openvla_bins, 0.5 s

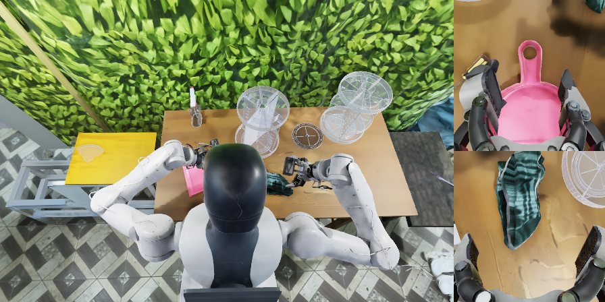R 265 93 1107, -58 11 80, 23 -93 30, 120. L -57 60 1219, 64 19 75, 27 85 -44, 65. Camera 1208, -1 -46 -89

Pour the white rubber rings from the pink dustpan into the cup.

done
